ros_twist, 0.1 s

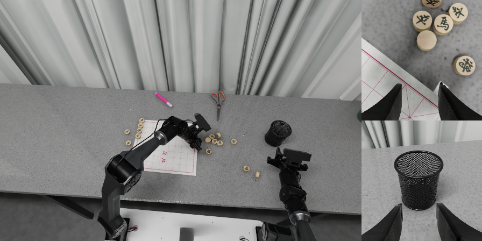R 295 -360 118, 92 -16 -37, -17 -99 1, 36. L 360 -2 50, 22 -36 -91, -84 -54 1, 36. Camera -116 43 905, 56 3 -82, 6 -100 0

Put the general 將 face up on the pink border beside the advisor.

right_twist: {linear: {x: -0.052, y: -0.068, z: 0.000}, angular: {x: -0.04, y: -0.13, z: -0.24}}
right_gripper: {position: 0.036}
left_twist: {linear: {x: -0.047, y: -0.074, z: -0.001}, angular: {x: -0.04, y: -0.01, z: -0.07}}
left_gripper: {position: 0.036}
